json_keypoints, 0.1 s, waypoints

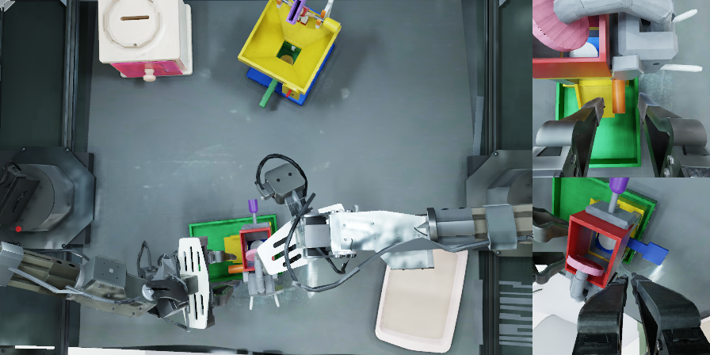R -77 -17 153, -15 31 -94, 42 -84 -34, 0. L -134 82 72, 6 -48 -87, -99 -10 -1, 37. Camera 6 -4 876, 5 3 -100, 1 -100 -3
{"right": {"points": [-58.4, -53.8, 265.8, -80.8, -8.6, 156.4, -72.4, -25.4, 149.6]}, "left": {"points": [-140.3, 140.0, 176.9, -161.8, 79.2, 71.8, -105.5, 85.1, 72.1]}}

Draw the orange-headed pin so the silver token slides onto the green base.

{"right": {"points": [-57.5, -53.9, 264.9, -80.1, -8.7, 155.6, -71.7, -25.6, 148.8]}, "left": {"points": [-138.4, 135.4, 175.9, -159.2, 71.8, 72.4, -103.4, 78.8, 72.2]}}
